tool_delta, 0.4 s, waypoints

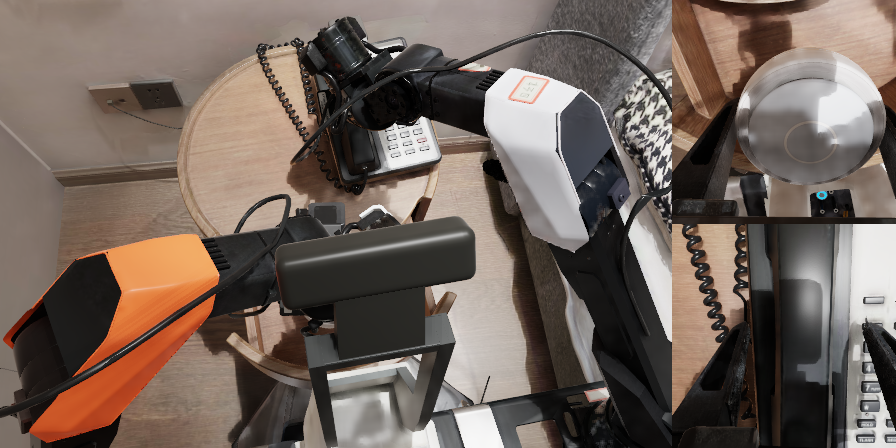R 23 651 454, -11 81 58, 98 -2 20, 71. L -9 671 171, 1 98 22, 100 -1 0, 79. Camera 1307, 0 93 37, 100 0 0

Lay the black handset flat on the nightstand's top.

R500499502501500500443 L482501555502499501480
